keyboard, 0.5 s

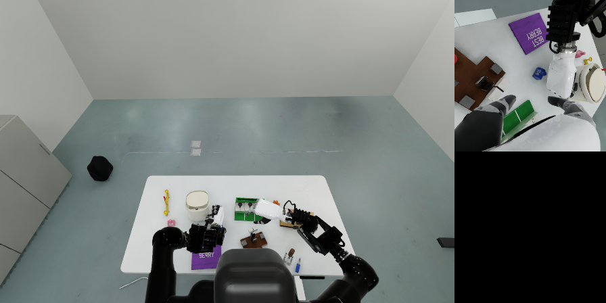R 87 975 470, -65 75 -12, -71 -55 45, 42, tips -25 130 203, -31 186 213, -39 127 163, -60 130 156, -81 134 150. L -136 1128 571, -67 61 42, 70 34 63, 0, tips 29 123 188, 30 160 196, 37 127 148, 58 132 141, 79 136 135. Camera 1126, -2 73 68, 100 3 0

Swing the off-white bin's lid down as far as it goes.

R> z4 L> a5 s5
